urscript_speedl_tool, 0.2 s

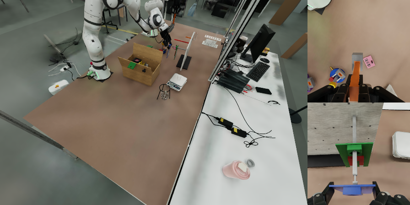R 213 668 1211, 53 82 -23, -38 -1 -92, 75. L 276 532 1635, 2 100 -9, 99 -1 12, 15. Camera 868, 5 81 59, 100 -7 0

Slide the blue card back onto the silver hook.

speedl(in_tool([-0.001, 0.001, 0.002, -0.02, 0.01, -0.01]), a=5) # right
rq_move(153) # right
speedl(in_tool([0.000, 0.000, 0.000, 0.00, 0.00, 0.00]), a=5) # left
rq_move(255) # left
